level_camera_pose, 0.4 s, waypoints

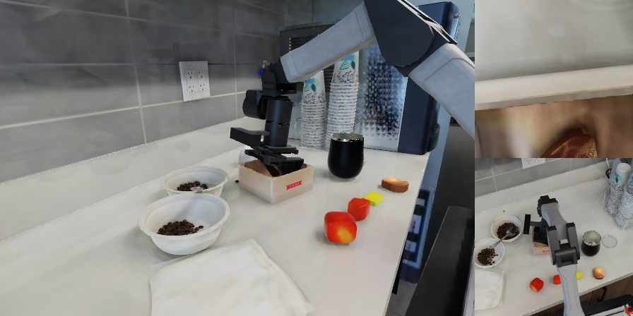R 107 262 624, -14 99 -7, -48 -1 88, 54. Camera 280, -1 31 95, 100 4 0
R527566406486599493452499588054

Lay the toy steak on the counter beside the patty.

R524550407477597504453486587048
